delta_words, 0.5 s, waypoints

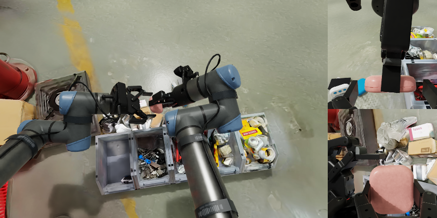R -30 674 262, -74 68 -2, 67 73 10, 57. L -39 670 260, 90 42 14, 16 0 -99, 87. Camera 912, 0 94 34, 100 0 0

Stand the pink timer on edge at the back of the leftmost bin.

R right 0 close 40 L right 1 close 56
